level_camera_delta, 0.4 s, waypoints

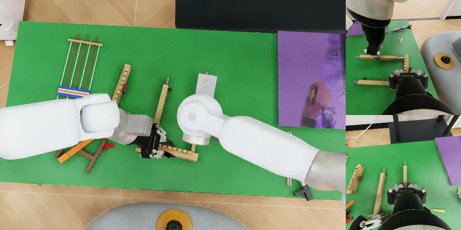R 76 1180 341, 5 94 33, 98 1 -18, 14. L 0 1184 217, 56 82 -13, -20 -2 -98, 21. Camera 1461, 0 97 26, 100 0 0

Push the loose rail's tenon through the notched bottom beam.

R498508520491499502486 L496500513502498501479
